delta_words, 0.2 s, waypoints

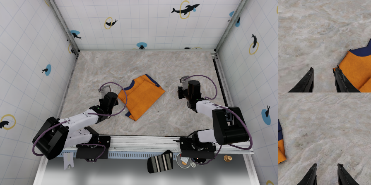R 246 866 525, -16 58 80, 97 -5 23, 26. L -215 859 468, -9 56 83, 98 -12 18, 27. Camera 949, -3 87 49, 100 3 0

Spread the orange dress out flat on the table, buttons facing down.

R left 44 down 13 away 5 tipnear 13 ccw 13 tipright 6 close 1 L right 26 down 15 near 45 tipnear 15 ccw 11 close 1
